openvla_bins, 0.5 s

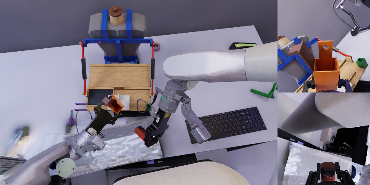R 45 162 644, -29 85 44, -69 13 -71, 34. L -91 42 703, 59 -76 27, 71 65 27, 46. Camera 848, 0 -39 -92

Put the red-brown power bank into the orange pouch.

108 118 101 86 144 164 0 143 131 126 132 130 136 1
